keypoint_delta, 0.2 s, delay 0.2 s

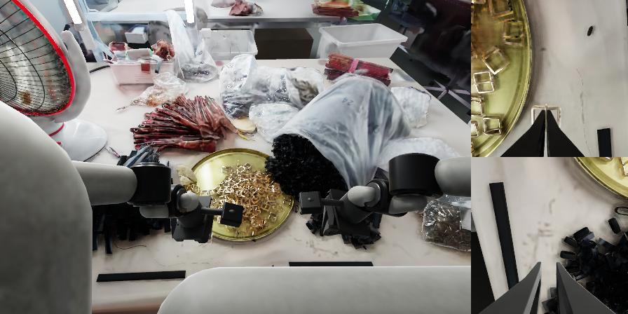R 221 517 259, -22 97 2, 8 0 100, 13. L -66 534 251, 25 97 -4, -11 -1 -99, 1. Base. Camera 590, 0 72 69, 100 -1 0

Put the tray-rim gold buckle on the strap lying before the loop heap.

R466498537498500500503500509 L449501467503500510500500501 B500500500
